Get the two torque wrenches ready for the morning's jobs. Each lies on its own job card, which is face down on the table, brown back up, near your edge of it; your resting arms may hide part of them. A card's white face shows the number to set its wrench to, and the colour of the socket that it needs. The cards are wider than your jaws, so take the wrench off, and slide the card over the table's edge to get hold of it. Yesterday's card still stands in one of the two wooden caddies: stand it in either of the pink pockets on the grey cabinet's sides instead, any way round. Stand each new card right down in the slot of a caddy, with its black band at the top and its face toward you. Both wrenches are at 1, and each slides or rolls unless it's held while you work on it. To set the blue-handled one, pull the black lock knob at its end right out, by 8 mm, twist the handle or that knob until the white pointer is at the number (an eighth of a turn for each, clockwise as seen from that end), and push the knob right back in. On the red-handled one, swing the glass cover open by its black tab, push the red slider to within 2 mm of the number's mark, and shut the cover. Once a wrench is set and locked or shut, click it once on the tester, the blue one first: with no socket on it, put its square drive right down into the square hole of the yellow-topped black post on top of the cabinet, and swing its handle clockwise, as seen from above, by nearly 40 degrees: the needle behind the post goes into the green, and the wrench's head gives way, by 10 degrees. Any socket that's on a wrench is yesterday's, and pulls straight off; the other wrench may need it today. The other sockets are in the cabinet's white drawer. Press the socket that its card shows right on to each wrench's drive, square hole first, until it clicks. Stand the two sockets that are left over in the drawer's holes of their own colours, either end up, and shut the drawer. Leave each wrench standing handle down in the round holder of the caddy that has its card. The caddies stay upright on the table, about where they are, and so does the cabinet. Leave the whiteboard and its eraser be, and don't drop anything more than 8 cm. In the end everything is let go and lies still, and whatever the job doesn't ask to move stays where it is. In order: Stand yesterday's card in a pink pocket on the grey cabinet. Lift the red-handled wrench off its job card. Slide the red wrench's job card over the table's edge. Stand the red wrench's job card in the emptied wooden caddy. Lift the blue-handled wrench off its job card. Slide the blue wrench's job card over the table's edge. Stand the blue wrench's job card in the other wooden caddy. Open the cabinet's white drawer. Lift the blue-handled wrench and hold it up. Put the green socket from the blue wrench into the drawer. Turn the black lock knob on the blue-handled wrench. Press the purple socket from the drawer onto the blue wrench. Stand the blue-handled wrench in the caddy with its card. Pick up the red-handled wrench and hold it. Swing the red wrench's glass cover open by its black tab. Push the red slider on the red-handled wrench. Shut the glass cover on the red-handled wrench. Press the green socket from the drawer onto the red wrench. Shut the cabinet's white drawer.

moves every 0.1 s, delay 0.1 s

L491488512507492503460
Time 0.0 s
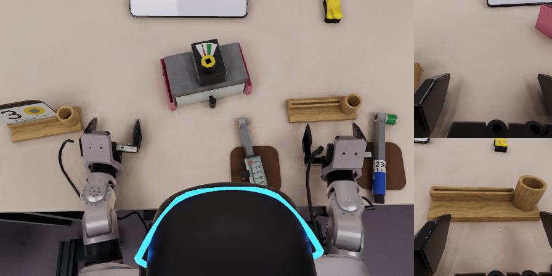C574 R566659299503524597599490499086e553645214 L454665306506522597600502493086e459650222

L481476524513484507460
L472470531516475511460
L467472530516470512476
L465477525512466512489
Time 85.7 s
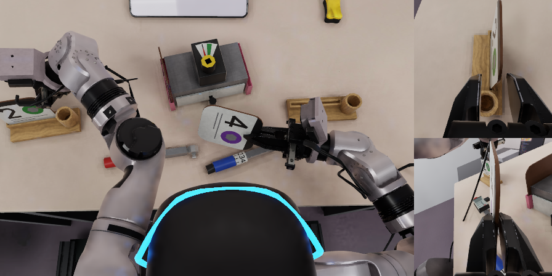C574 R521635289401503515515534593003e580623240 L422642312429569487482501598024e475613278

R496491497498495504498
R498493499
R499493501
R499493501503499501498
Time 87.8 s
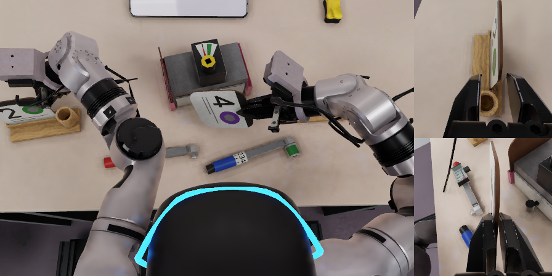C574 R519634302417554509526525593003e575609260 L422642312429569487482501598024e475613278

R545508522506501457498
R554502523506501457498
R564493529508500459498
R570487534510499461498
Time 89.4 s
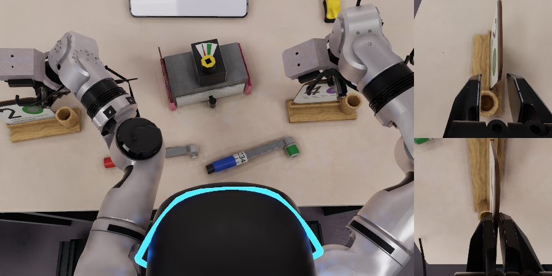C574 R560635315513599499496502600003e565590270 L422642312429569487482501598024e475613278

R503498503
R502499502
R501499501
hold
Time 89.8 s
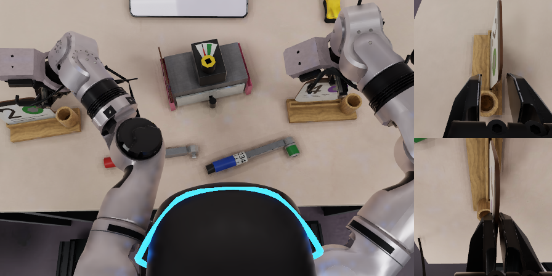C574 R560635316514599499497501600003e565590270 L422642312429569487482501598024e475613278

hold
hold
hold
R501502500501500499498
R502505500
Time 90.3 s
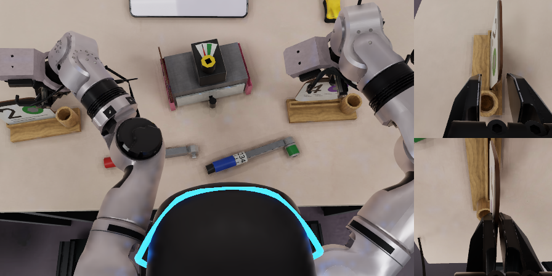C574 R560635316514599500497500600003e565590270 L422642312429569487482501598024e475613278

R502505499
R503506499
R503507499501500500498
R502508499e499496499
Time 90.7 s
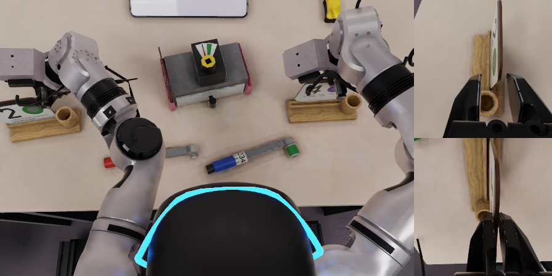C574 R561636316514599501497499600003e565590270 L422642312429569487482501598024e475613278

R501508499e498495500
R500507497
R500507495
R499504496
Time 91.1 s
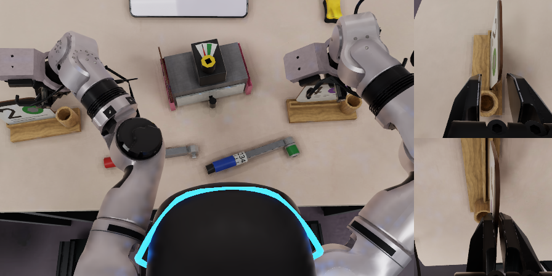C574 R561638316515599503496498600003e565589270 L422642312429569487482501598024e475613278

R500503496
R500503496
R500503496
R500504497
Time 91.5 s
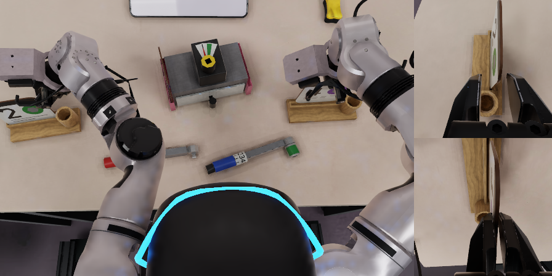C574 R561638316515599504496497600003e566589269 L422642312429569487482501598024e475613278

R500505497e497496501
R500507498e496497502
R500510498
R500513498
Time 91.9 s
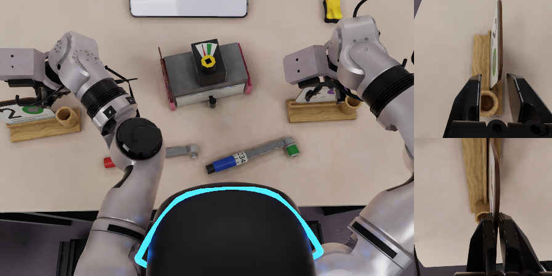C574 R561638316515599504497497600003e565588269 L422642312429569487482501598024e475613278

R500500500500500500498
R500500500
R499502499
R499502498
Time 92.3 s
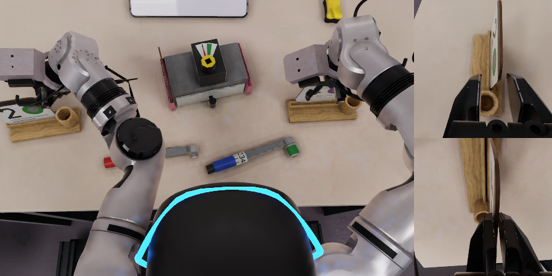C574 R561638316515599504497496600003e565587269 L422642312429569487482501598024e475613278

R499502498
R499502498
R499502497
R499502496
R499502496
R499502496
R500502495
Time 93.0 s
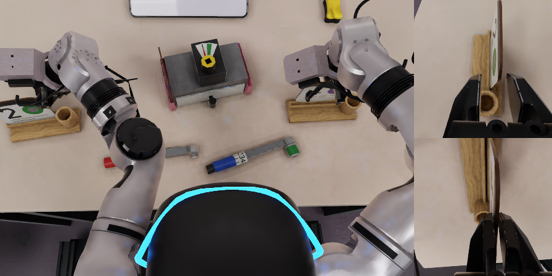C574 R561638316515599505497495600003e565587269 L422642312429569487482501598024e475613278

R500503496
R500504497
R500506498
R500508498
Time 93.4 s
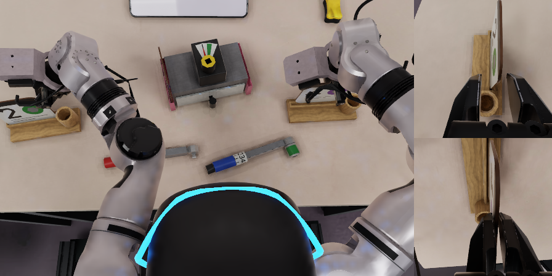C574 R561638315515599505496495600003e566587269 L422642312429569487482501598024e475613278

R500511498
R500500500500500500498
R500500500
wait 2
R500497500
R499492500
R499491500497500501498
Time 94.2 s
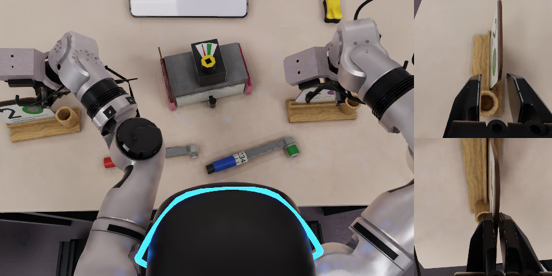C574 R561638315515599505496495600003e566587269 L422642312429569487482501598024e475613278

R500491501496501501498
R502494502497502501498
R501496501
R501497501
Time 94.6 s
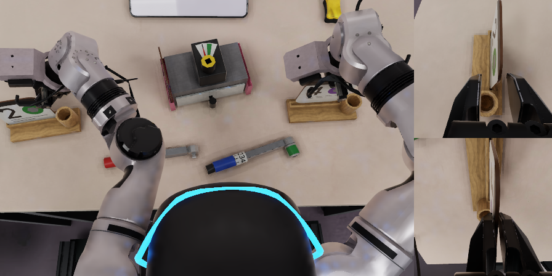C574 R561636315515599501497500600003e565587270 L422642312429569487482501598024e475613278

R500497501
R501498501
R501498502
R500498501
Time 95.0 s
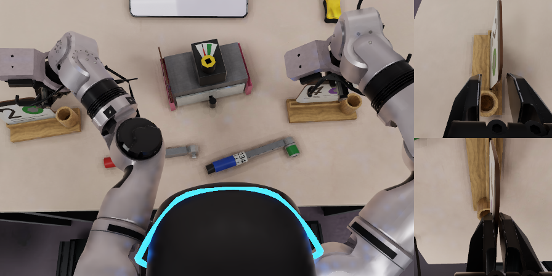C574 R561636315514599501497500600003e564587270 L422642312429569487482501598024e475613278

hold
hold
hold
hold
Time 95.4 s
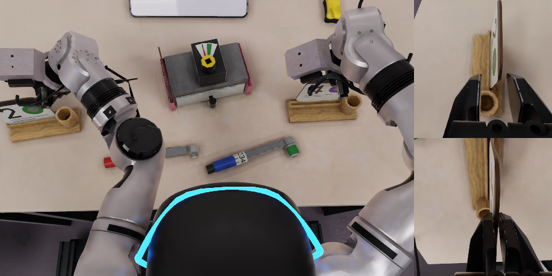C574 R561635316514599501498499600003e564586270 L422642312429569487482501598024e475613278

R499503500
R498506500
R498506500
R499507500
R500508500
R499507499
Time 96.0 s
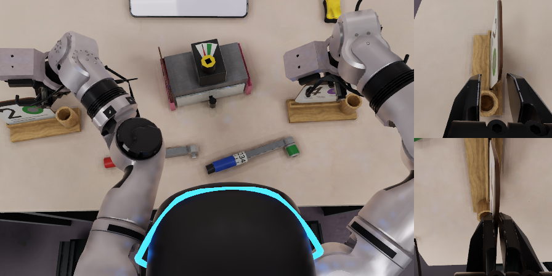C574 R561637315514599501498500600003e564587270 L422642312429569487482501598024e475613278

R499504498
R499503498
R500502498e498495499
R501502498e498494499
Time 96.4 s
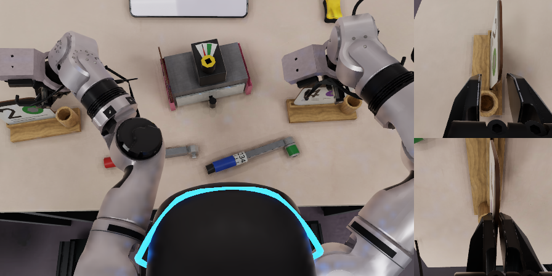C574 R560638315514599501497499600003e564587270 L422642312429569487482501598024e475613278

R501503497
R501505497
R501504499
R501506500
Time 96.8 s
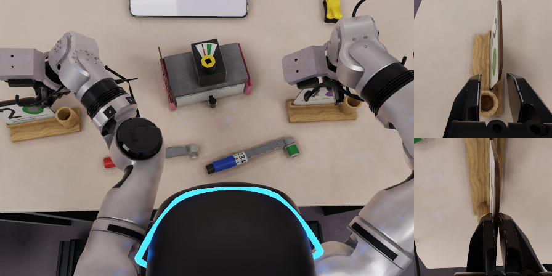C574 R560639315514599502497499600003e564586270 L422642312429569487482501598024e475613278

R501508500
R501510500
R501510501
R501507501
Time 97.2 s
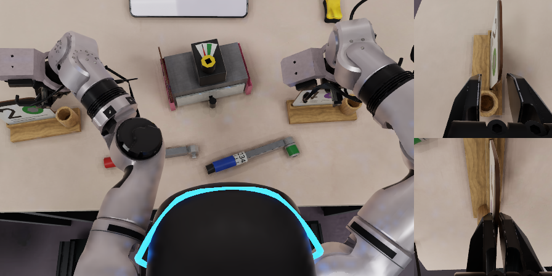C574 R560641315514599501497500600003e564587270 L422642312429569487482501598024e475613278

R501507501
R501508501
R501507501
R501504500
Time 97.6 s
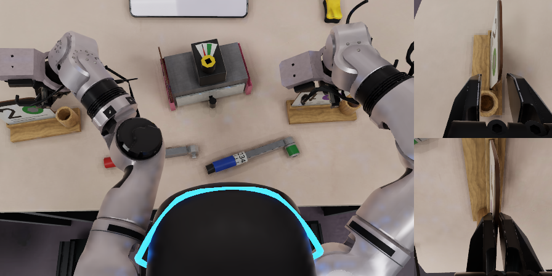C574 R560643315514599501497500600003e564588271 L422642312429569487482501598024e475613278

R501502500
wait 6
R501501500500500500524
R501501500500500500524
R501501499499500500517
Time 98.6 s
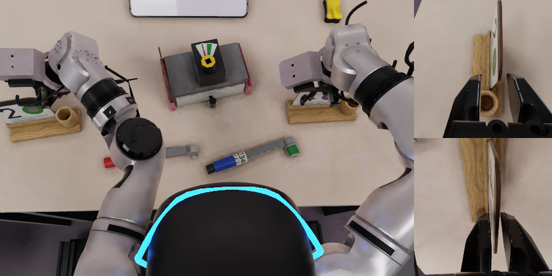C574 R560644315514599501497499600016e564588271 L422642312429569487482501598024e475613278

hold
hold
hold
hold
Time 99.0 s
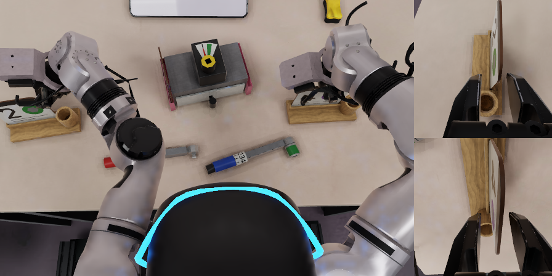C574 R561644315514599501497499600025e564588271 L422642312429569487482501598024e475613278

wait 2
R498488500
R496477499
R495470499
R495471497
R478482498503501507509
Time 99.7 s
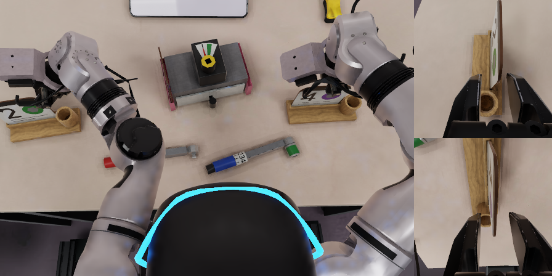C574 R559636315513599501498499600025e563585270 L422642312429569487482501598024e475613278

R460493500506503515509
R444505501510505521505
R438510503513506522500
R444517503514505517500
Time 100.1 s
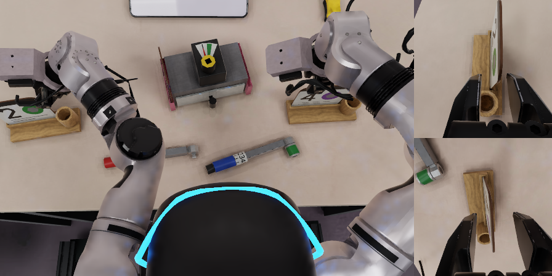C574 R547635315497600509503491600033e563584269 L422642312429569487482501598024e475613278

R451519504515504513500
R458519503516502512500
R461517503516502513500
R462514502516503516500
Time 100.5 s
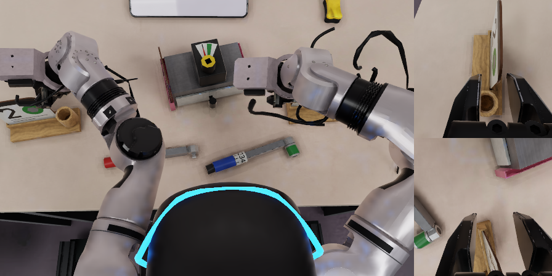C574 R532643315482595525511476597033e563590271 L422642312429569487482501598024e475613278

R462511502516504518500
R464507500514508522500
R464504499512511525500
R467500499510516529500
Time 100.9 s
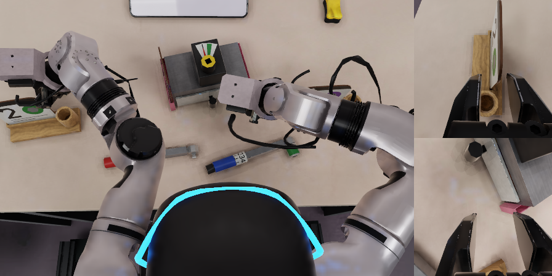C574 R522651313466584541526466591033e566600271 L422642312429569487482501598024e475613278

R469498499508519531500
R475495499504522531500
R479493499500523530500e502535488
R484492499497521525500e500530489
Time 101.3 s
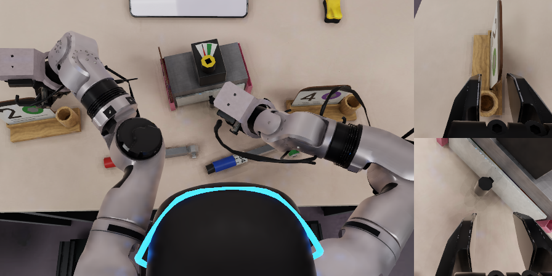C574 R514656311453569555557476579033e568612268 L422642312429569487482501598024e475613278

R488492499496518521500
R492491500497516517500
R492494497496514516500
R494494498497508511500
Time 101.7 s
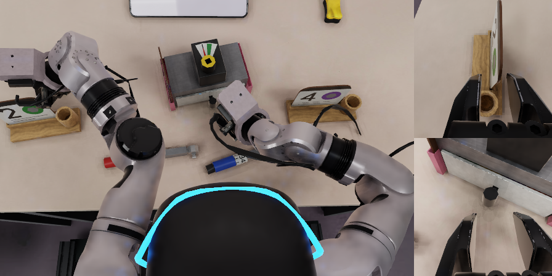C574 R511656310452562562577497563033e568621265 L422642312429569487482501598024e475613278

R495493499500503506500
R497494500
R497495499
R497495499
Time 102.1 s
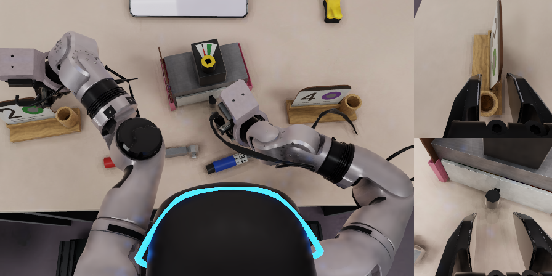C574 R510656310451560564581503559033e568623264 L422642312429569487482501598024e475613278

R497496498
R498497499
R499498499
hold
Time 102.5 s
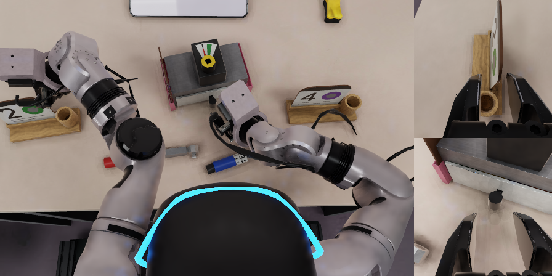C574 R509655309450559564580504559033e568623264 L422642312429569487482501598024e475613278

hold
hold
hold
R498504505
R496507509500501500500
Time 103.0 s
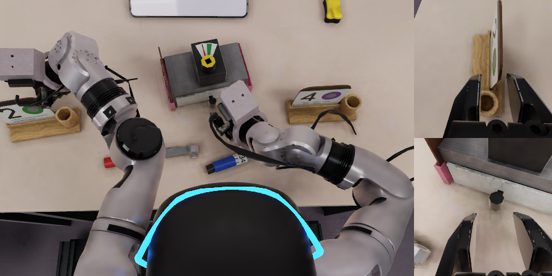C574 R509655309450559564580504560033e567623264 L422642312429569487482501598024e475613278

R495510513
R494512513500502499500
R494512514
R494512513
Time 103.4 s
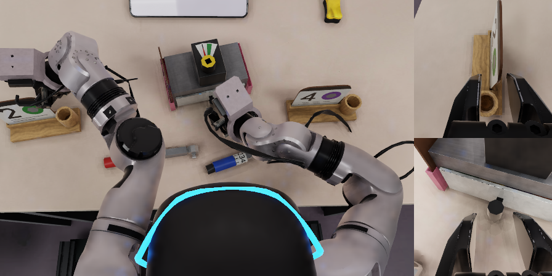C574 R507658313451558565581504558033e564625265 L422642312429569487482501598024e475613278

R498508509
R500504504
hold
hold
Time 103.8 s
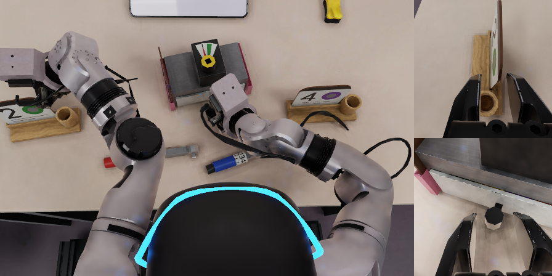C574 R506660315452559565582504557033e562626266 L422642312429569487482501598024e475613278

R499500501501500500467
R499501501501500500467
R499500500500500500481
R499500500500500500484
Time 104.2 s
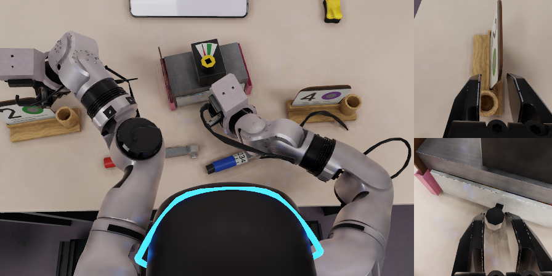C574 R506660315452558565582504557017e562626266 L422642312429569487482501598024e475613278

R499501500500500500484
R499500500500500500484
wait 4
R501501492
R502501484
R503500477
R503500475
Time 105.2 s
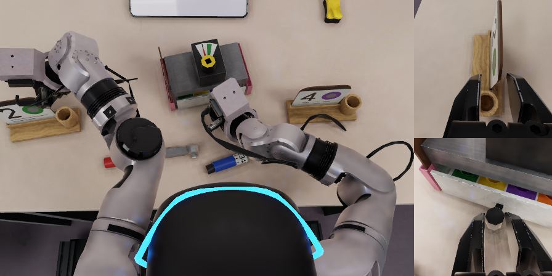C574 R507660313452558566582503557017e563626265 L422642312429569487482501598024e475613278

R503500474
R503500475
R503500475
R503500475
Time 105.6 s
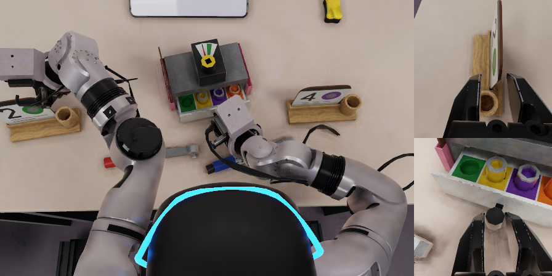C574 R508660304452558566582503557017e567627261 L422642312429569487482501598024e475613278

R501500482
R500500490
R499500496
R499500497
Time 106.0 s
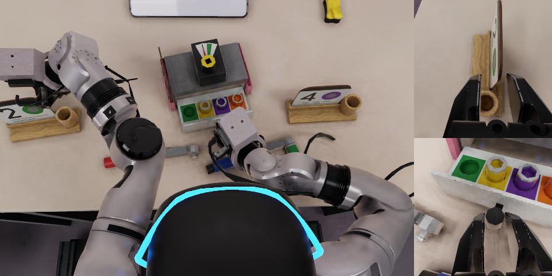C574 R509660300452558566582503557017e569628258 L422642312429569487482501598024e475613278

R499500498
R499500498
R499500498
hold
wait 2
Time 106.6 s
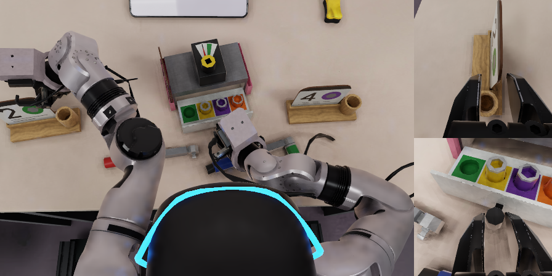C574 R509660299452558566582503557017e569628258 L422642312429569487482501598024e475613278

hold
R499500500500500500520 L493487495508494510523
R499500500500500500520 L485474490516487520523
R500500500500500500516 L478463485522481528513
L474459483524479530500
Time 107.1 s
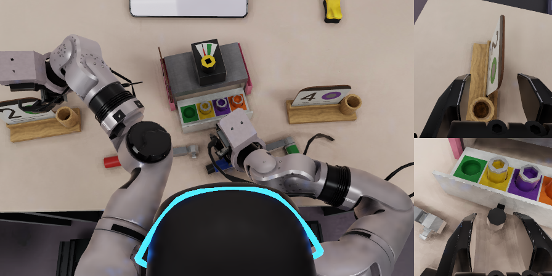C574 R509660299452558565582503557034e569628258 L420638311422561488475487596046e478615277

R506494493 L478459484524480529500
R511488486 L480459484525480529500
R517484485 L488460481527482528500
R518482488 L495463478528484527500
